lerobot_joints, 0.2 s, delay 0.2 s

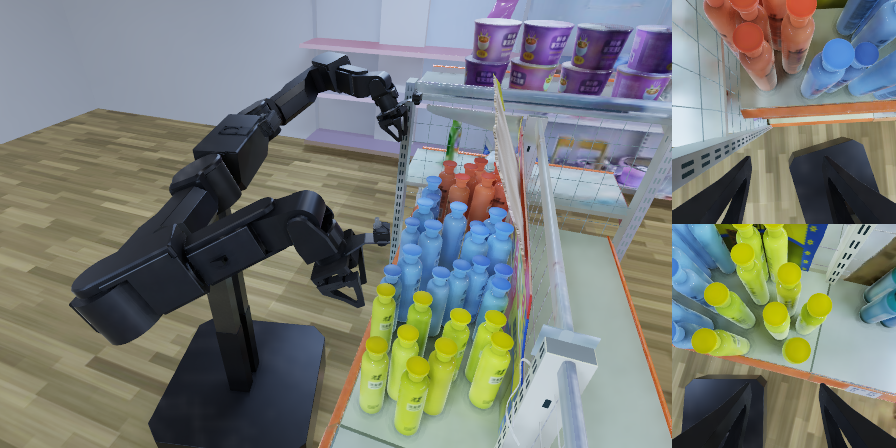R joints -113 89 90 -112 -90 -22 82, 479 -463 294, 52 0 -85, 0 -100 0, 53. L joints 117 -56 -99 115 104 41 -69, 560 238 300, 46 -14 -88, -29 -96 0, 55. Torso joints 40. Base. Camera 499 -961 770, -10 82 -56, 99 12 0
{"right_j1.pos": -113.0, "right_j2.pos": 89.3, "right_j3.pos": 90.0, "right_j4.pos": -111.6, "right_j5.pos": -90.1, "right_j6.pos": -22.3, "right_j7.pos": 81.5, "right_grip.pos": 53, "left_j1.pos": 117.2, "left_j2.pos": -55.8, "left_j3.pos": -99.3, "left_j4.pos": 114.6, "left_j5.pos": 104.3, "left_j6.pos": 41.4, "left_j7.pos": -69.0, "left_grip.pos": 55, "t1.pos": 40.0, "forward.pos": 0.0, "left.pos": 0.0, "turn_left.pos": 0.0}

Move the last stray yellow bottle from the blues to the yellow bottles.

{"right_j1.pos": -113.3, "right_j2.pos": 89.3, "right_j3.pos": 89.9, "right_j4.pos": -111.6, "right_j5.pos": -90.1, "right_j6.pos": -22.3, "right_j7.pos": 81.5, "right_grip.pos": 53, "left_j1.pos": 117.2, "left_j2.pos": -55.8, "left_j3.pos": -99.3, "left_j4.pos": 114.6, "left_j5.pos": 104.3, "left_j6.pos": 41.4, "left_j7.pos": -69.0, "left_grip.pos": 56, "t1.pos": 40.0, "forward.pos": 0.0, "left.pos": 0.0, "turn_left.pos": 0.0}
